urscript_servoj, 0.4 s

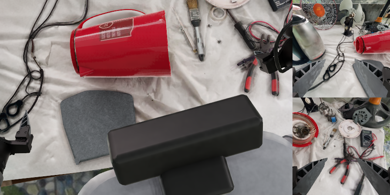R joints -52 10 -9 -128 76 2 -22, 253 -318 158, 54 10 -84, 24 -97 3, 78. L joints 165 -36 -106 -122 -43 -7 4, 250 292 161, 78 -23 -58, -27 -96 2, 78. Camera 48 36 985, 19 -5 -98, -27 -96 0
servoj([-0.9129, 0.1741, -0.1515, -2.2405, 1.3177, 0.0330, -0.3871]) # right
rq_move(0) # right
servoj([2.8806, -0.6358, -1.8457, -2.1207, -0.7482, -0.1140, 0.0715]) # left
rq_move(0) # left

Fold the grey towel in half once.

servoj([2.6978, -0.6764, -1.6720, -2.1146, -0.8804, -0.0247, 0.2134]) # left
